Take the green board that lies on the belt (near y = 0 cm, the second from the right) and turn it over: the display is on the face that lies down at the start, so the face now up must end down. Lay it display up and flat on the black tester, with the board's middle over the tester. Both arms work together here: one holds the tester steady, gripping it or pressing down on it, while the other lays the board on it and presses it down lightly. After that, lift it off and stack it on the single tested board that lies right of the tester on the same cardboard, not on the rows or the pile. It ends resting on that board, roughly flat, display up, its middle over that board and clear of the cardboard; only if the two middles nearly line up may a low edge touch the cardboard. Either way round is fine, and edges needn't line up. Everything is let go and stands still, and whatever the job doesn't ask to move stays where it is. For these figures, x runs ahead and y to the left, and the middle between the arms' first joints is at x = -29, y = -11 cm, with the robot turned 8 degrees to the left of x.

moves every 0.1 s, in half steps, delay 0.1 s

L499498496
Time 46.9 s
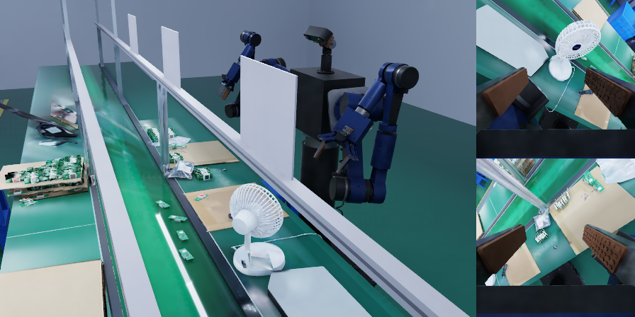C519 R476627827449583479525537589076 L562624584445582482429466561076

L497490484492498499500
L500480466484494496500
L499470451479494494500
L494460440472494494500
L490450435467494492500
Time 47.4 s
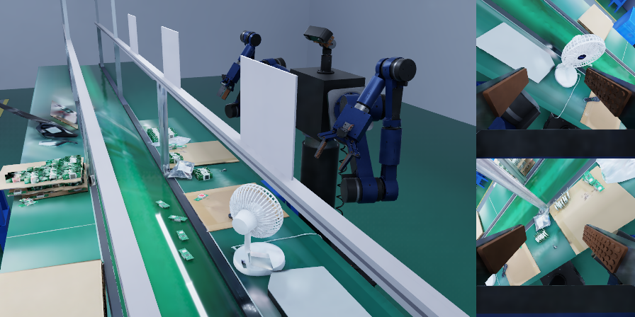C519 R476627827449583479525537589076 L562620577448581472426473561076

L482440432462496488500
L472436437457502484500
L456432446454508481500
L438438460454512479500
L415446476455520477500
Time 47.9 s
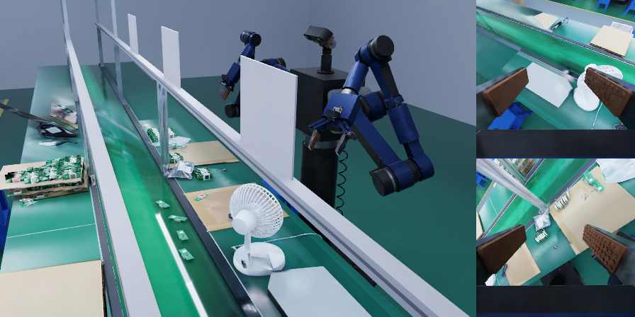C519 R476627827449583479525537589076 L553602558457569441424508565076

L396464494458526474500
L379488516461532473500
L371518539466538471500
L370552559471542468500
L377580577479544469500
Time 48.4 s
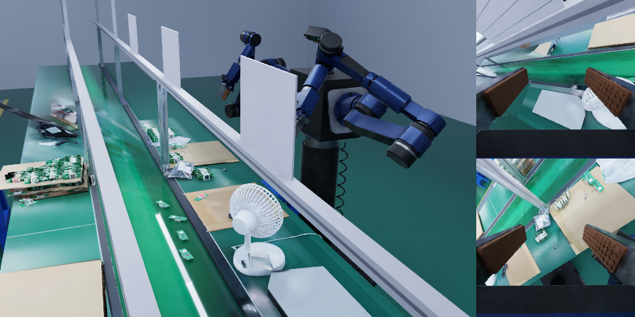C519 R476627827449583479525537589076 L522599560453556432451548573076

L391606590486546467500
L409624599492544469500
L431632603498540471500
L453628600501536473500
L473616592504532478500
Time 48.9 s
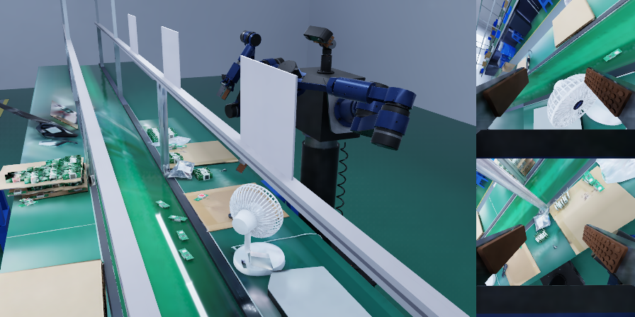C519 R476627827449583479525537589076 L498625582445563445492562578076

L486598580504526482500
L495572560505518487500
L499542538503512492500
L501516515501506496500
L502502507
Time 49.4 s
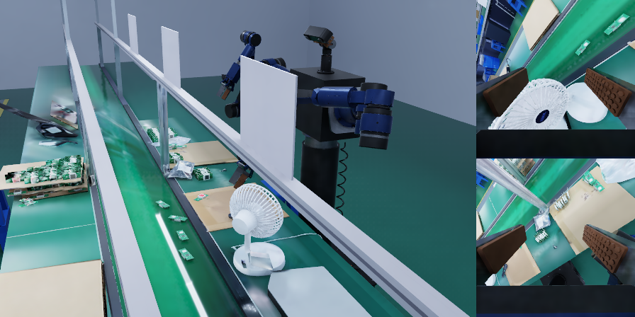C519 R476627827449583479525537589076 L493648599445573459517558580076

L501498504
L501498504
L501500504
L500500506
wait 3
L493506508
L470524530509506499500
L443544558518510498500
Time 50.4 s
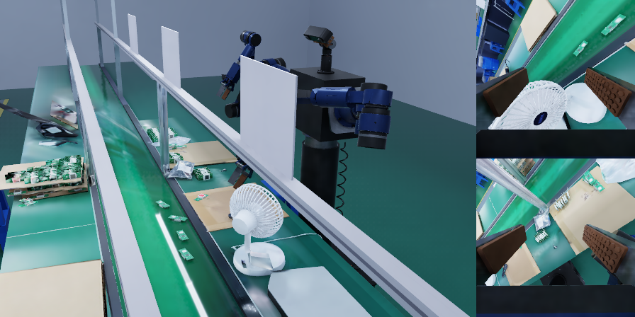C519 R476627827449583479525537589076 L491649602444573462519556580076

L422564580524512498500
L411582606531516496500
L407594622535516498500
L406596632539514499500
L417600636539512499500
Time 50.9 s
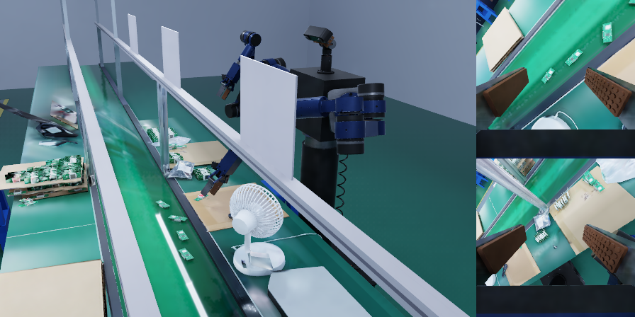C519 R476627827449583479525537589076 L470666624441580487530536589076

L430594634536510500500
L444586625534508500500
L456570603530506500500
L470550576521504501500
L486530546513500500500
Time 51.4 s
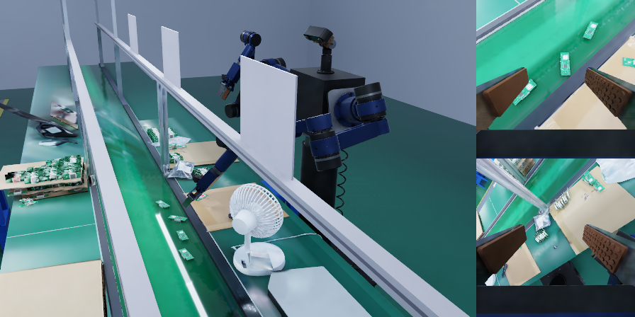C519 R476627827449583479525537589076 L451690660441578521538503592076

L496512518
L499502504
hold
hold
hold
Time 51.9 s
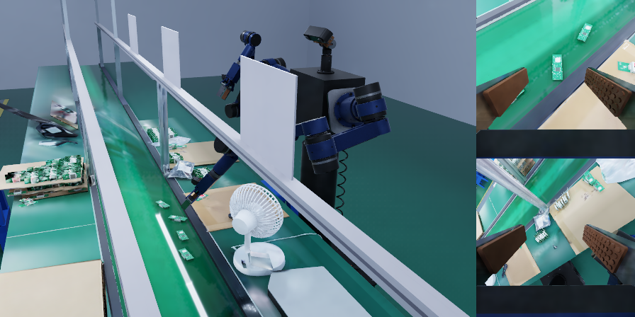C519 R476627827449583479525537589076 L449693664441577524538500593076

hold
L497510503500500500462
L494520504500500500462
L492524504500500500473
L492522504500500500492
L497514503
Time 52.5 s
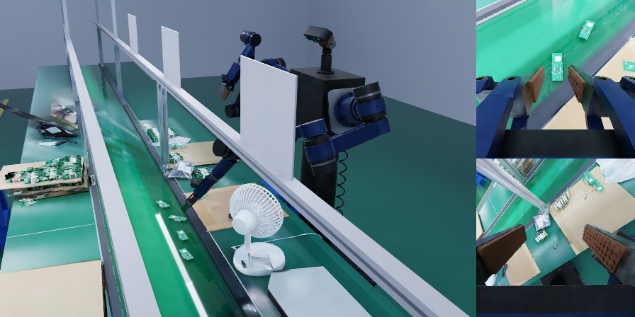C519 R476627827449583479525537589076 L448696665441577524538500593036

L497512503
L493516502
L495516502
L496514505
L495512502
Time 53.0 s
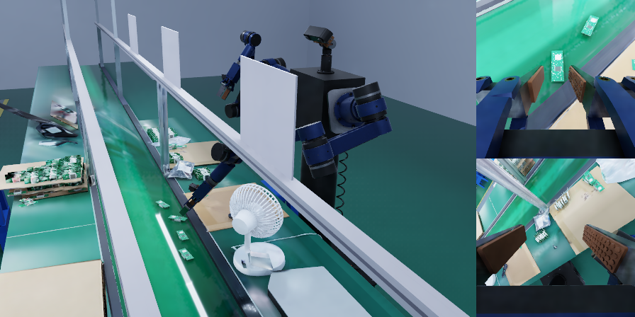C519 R476627827449583479525537589076 L447700665441577524537499593037

L497512503
L497510503
L497510503
L497510501500498500500
L497508501
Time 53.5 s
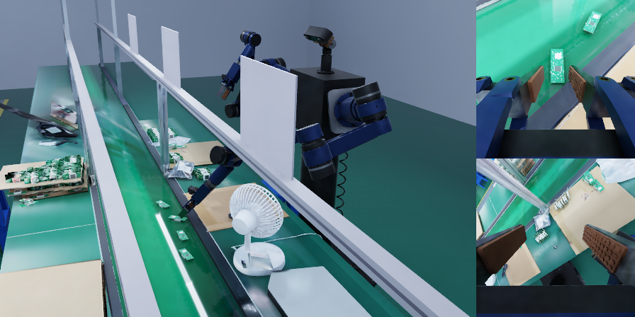C519 R476627827449583479525537589076 L446703666441577524537500593037

L497508501
L497508501
L497506501
L499504502
L499504502
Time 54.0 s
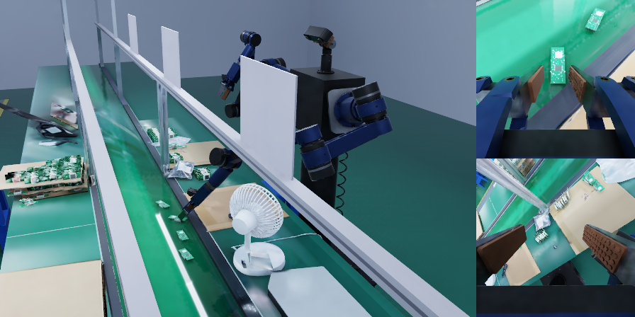C519 R476627827449583479525537589076 L445705666441577524537500593037

L498504499
L498504499
L499504502
L499504502
L497504501
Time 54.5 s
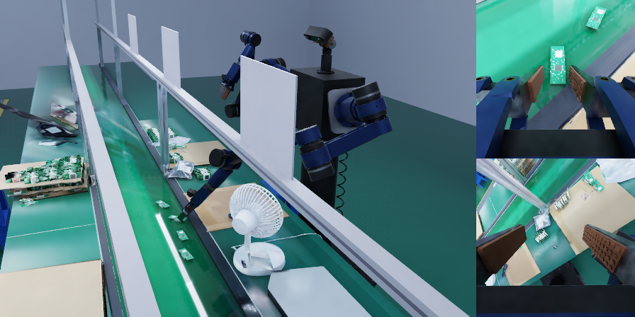C519 R476627827449583479525537589076 L445706666441577524537500593037

L497506501
L499506502
L500504500
L500504500
L498504499
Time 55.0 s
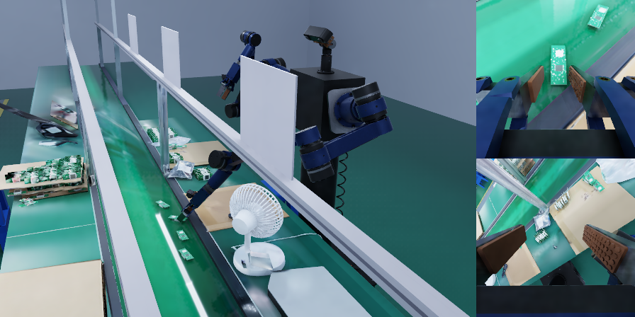C519 R476627827449583479525537589076 L444707666440577524537499593037

hold
hold
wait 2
L502500505
L505500510
L502500507500500500463
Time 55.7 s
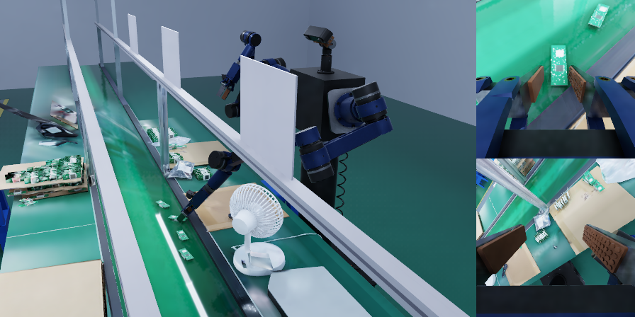C519 R476627827449583479525537589076 L444708666440577524537500593037

L501500504500500500463
L501500503500500500476
L500500500500500500477
L500500500500500500477
L498488499
L500476500
L500480500
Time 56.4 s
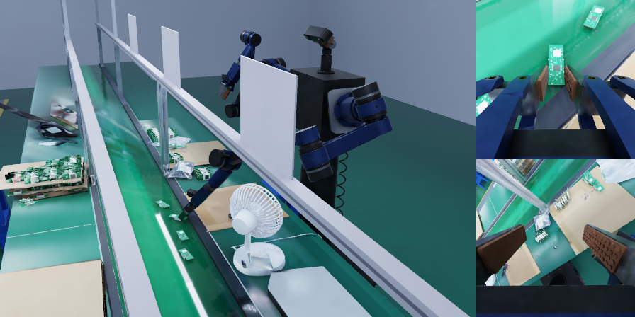C519 R476627827449583479525537589076 L444706668440577524537500593023

L498480499
L500476500
L498482499
L498480499
L501474498
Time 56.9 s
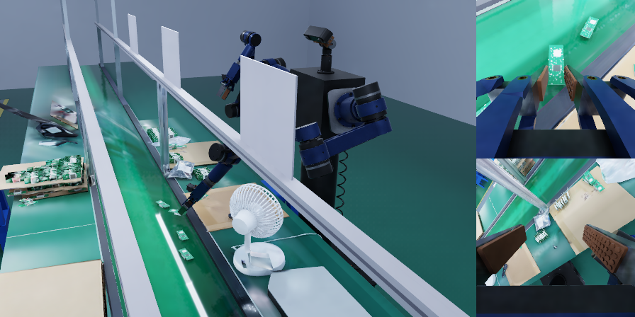C519 R476627827449583479525537589076 L444701668440577524537500593023

L501482498
L498494499
hold
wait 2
L502494501499504502490
L507476509495512509490
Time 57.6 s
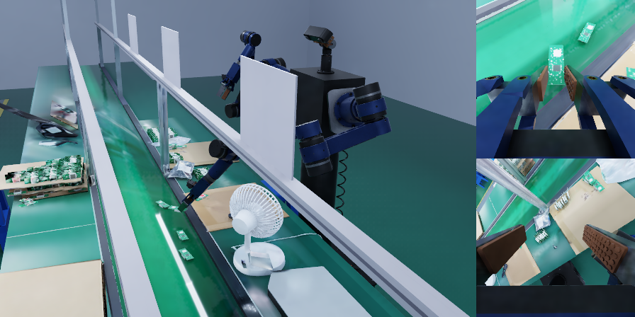C519 R476627827449583479525537589076 L444698668440576524537500593024

L515454516489522519490
L527432527486534527490
L540416536484544533490
L554404545483548536490
L570398553481548540490
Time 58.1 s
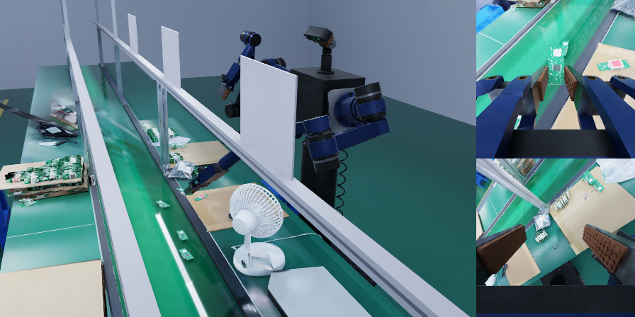C519 R476627827449583479525537589076 L452681676433565535561522576023

L585398558481550542490
L598406559483550541490
L600418558487544536490
L587432546487536529490
L574450537492526523490
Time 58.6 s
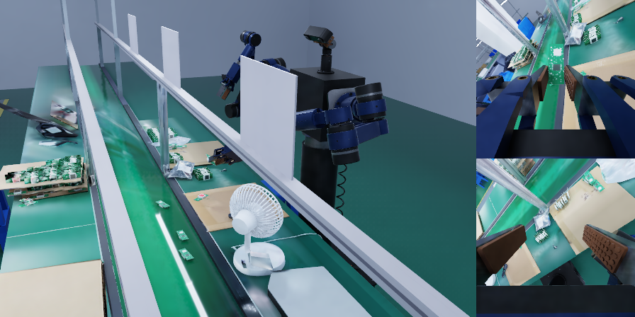C519 R476627827449583479525537589076 L476656692433547557573557538023

L544470520495516513490
L517490506498506506490
hold
hold
hold
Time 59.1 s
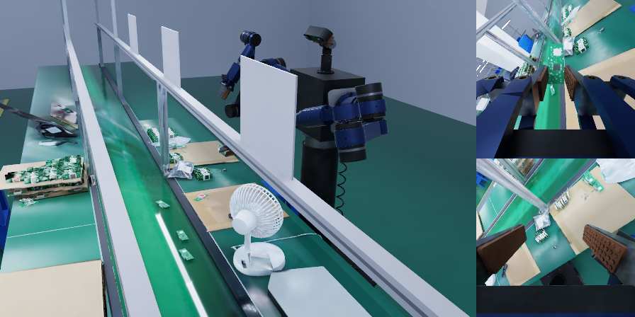C519 R476627827449583479525537589076 L484650696435543563571565529023

hold
R498496499499498502500
R492486493500494506500
R484470486501488515500
R478454484503484522500
R473436475502480529500
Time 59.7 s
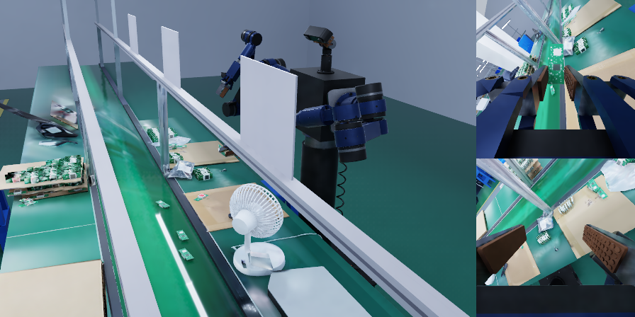C519 R473623825444579477516538591076 L484650696435543563571565529023

R472424473504476536500
R473410473504472542500
R480394474506472549500
R489384477506474553500
R499374480509474557500
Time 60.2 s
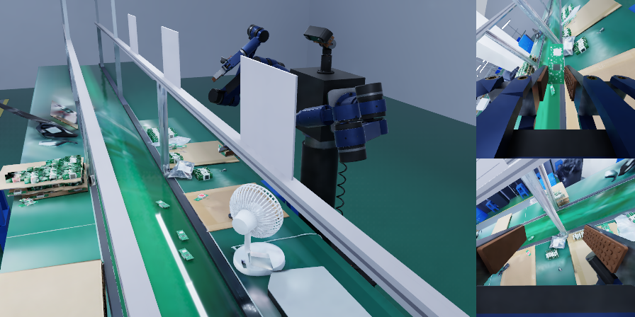C519 R467602819427559465483534593076 L484650696435543563571565529023

R510366484510476561500
R525366494510482565500
R539366504510486567500
R553370513512488568500
R565380521510494567500
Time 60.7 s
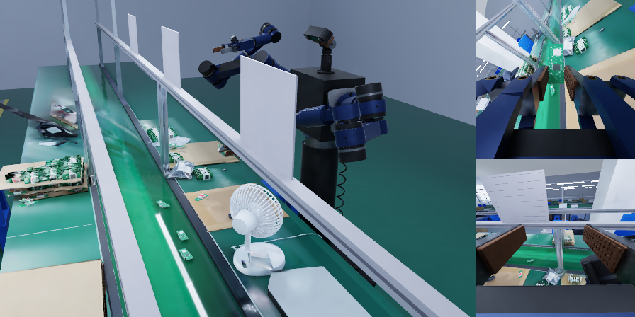C519 R473564816413511452451500587076 L484650696435543563571565528023

R576390530507500569500
R583404536506502566500
R586420544505506562500
R589434547502510558500
R585450548500512553500
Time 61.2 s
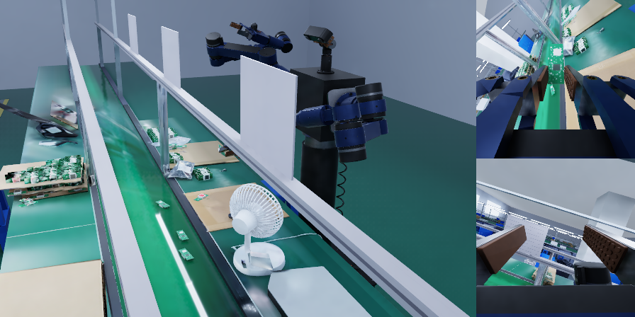C519 R494538825421463452464465587076 L484650696435543563571565528023

R580464548499514549500
R575474546497514544500
R567484543495514538500
R555492537495512530500
R544496531496510524500
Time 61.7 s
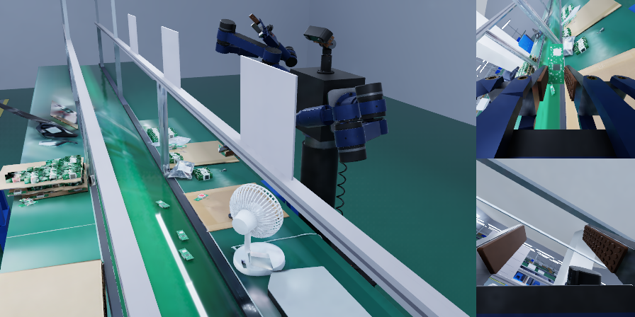C519 R514530837437433462492457590076 L484650696435543563571565528023

R530498522496508518500
R517500511498504510500
R507500505
hold
hold
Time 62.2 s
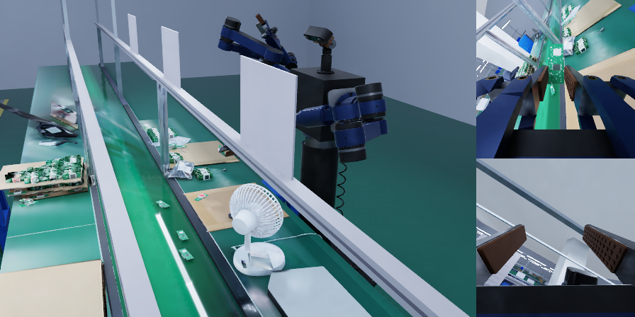C519 R520530841443425466501458591076 L484650696435543563571565528023

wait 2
R504500501
R515500505500500506500
R530500511498502516500
R545502516497504525500
R558506523498504529500
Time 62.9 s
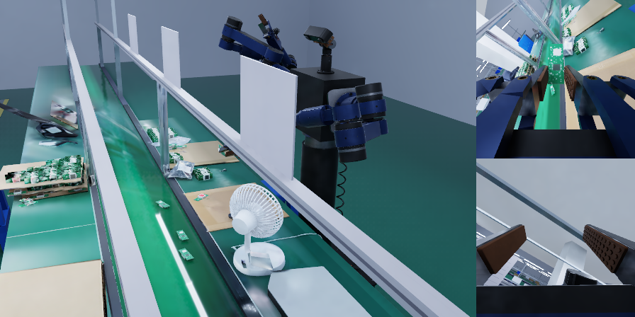C519 R524530843449420467505459591076 L484650696435543563571565528023

R570514530496506535500
R577524534494508540500
R584534539492510546500
R588548540489512549500
R589562541485514552500
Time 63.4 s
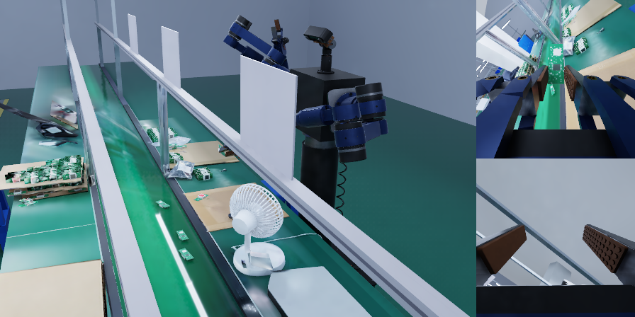C519 R545536851480406473527469591076 L484650696435543563571565528024

R584576539483518553500
R577594539478520556500
R569606533474520554500
R558616527472520554500
R543624516469520550500
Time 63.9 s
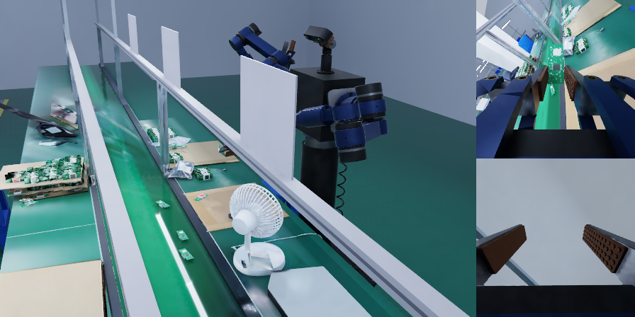C519 R565557860522403489549502587076 L484650696435543563571565528024

R530628506467520550500
R515628499463520548500
R504622489463518544500
R493616478462518540500
R482608472462514535500
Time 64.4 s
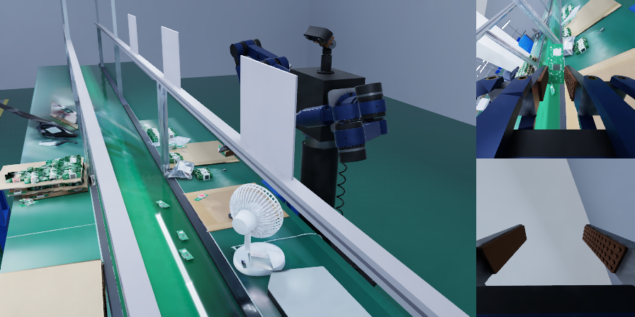C519 R572593860566426510553555564076 L484650696435543563571565528024

R477596468463512531500
R474584465466512528500
R472570465470508525500
R475554468474506520500
R479542471477506515500
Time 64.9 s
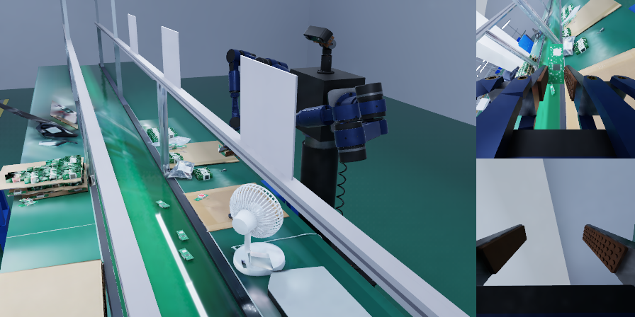C519 R566616851585451521540584536076 L484650696435543563571565528024

R482528479485504512500
R490516488491500507500
R497506497
hold
hold
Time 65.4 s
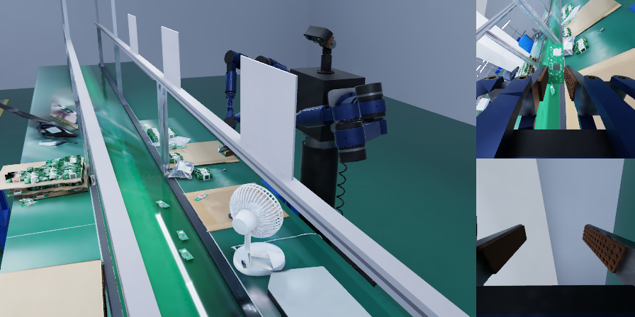C519 R563622847588459523534590527076 L484650696435543563571565528024

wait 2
R499506491502502501500
R493522466505508504500
R486542433509516510500
R475560399512524515500
R460572369515530516500
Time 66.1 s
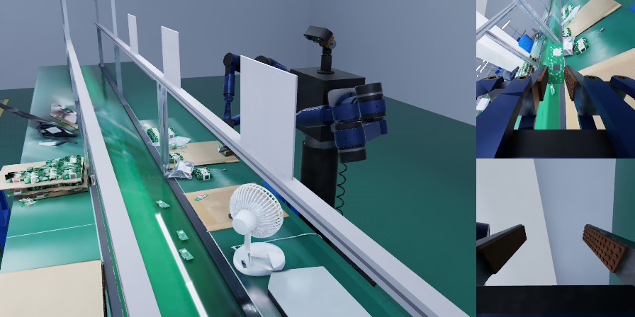C519 R561629836592464513532591528076 L484650696435543563571565528024

R441580338520536516500
R422580315522540514500
R402578294524544511500
R381566283525546507500
R363552278525548501500
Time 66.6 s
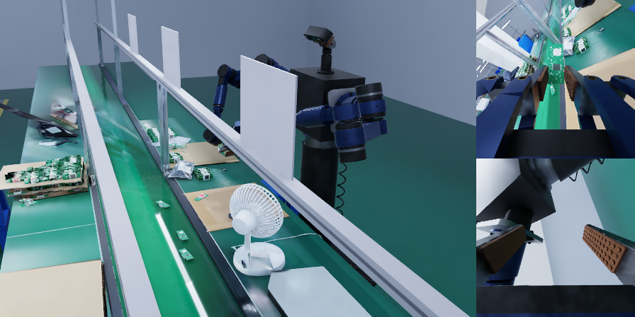C519 R539650787593478470533587536076 L484650696435543563571565528024

R349536282523548496500
R344520291522548491500
R347506311519544488500
R354496333514540484500
R370488359511534483500
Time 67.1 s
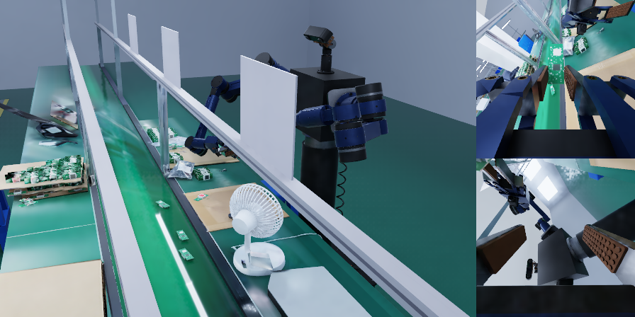C519 R497658731567484428556575535076 L484650696435543563571565528024

R395486392508526484500
R423488423507518488500
R458492457503510492500
R486496484
hold
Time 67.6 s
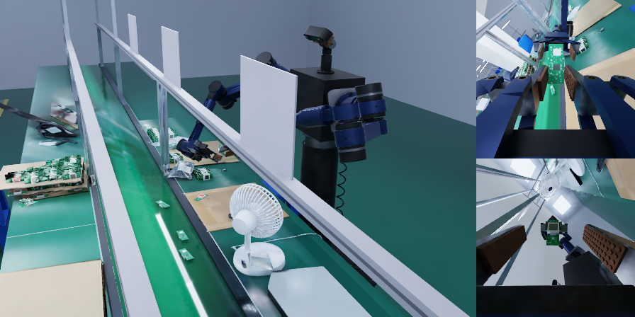C519 R476655709551482416569567527076 L484650696435543563571565528024

hold
hold
hold
R503498492502500501470
R507496486502500501470
R507496488500500500479
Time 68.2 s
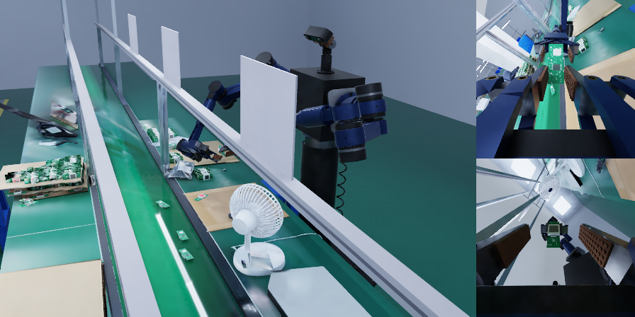C519 R476655707550483415570566528058 L484650696435543563571565528024

R507496488
R507496488
R507498488501500498500
R506498489
R505498491
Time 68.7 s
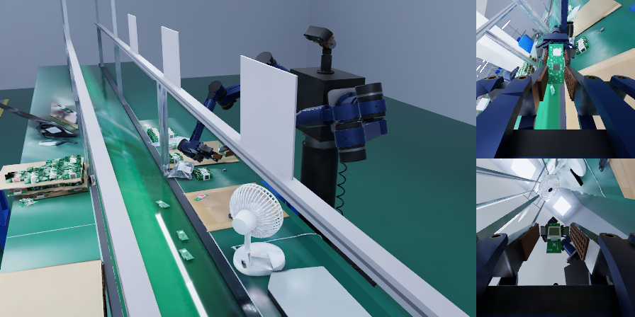C519 R477655704550483415570566528045 L484650696435543563571565528024

R505498491501498498500
R505498493
R505498493
R505498493
R502498494
